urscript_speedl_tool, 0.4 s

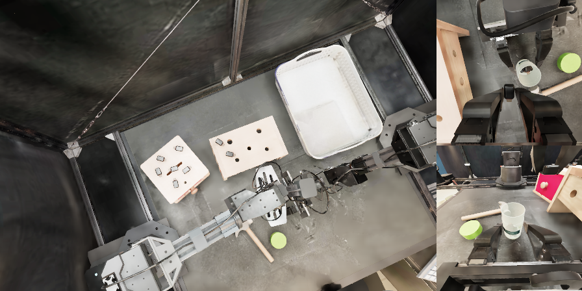R 160 1021 -21, -88 25 -40, -42 0 91, 46. L 138 915 13, 10 99 3, 24 0 -97, 14. Camera 1058, 0 99 17, 100 0 0

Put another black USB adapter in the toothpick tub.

speedl(in_tool([0.000, 0.000, 0.000, 0.00, 0.00, 0.00]), a=5) # right
rq_move(252) # right
speedl(in_tool([-0.002, 0.048, 0.085, 0.03, 0.03, -0.23]), a=5) # left
rq_move(255) # left
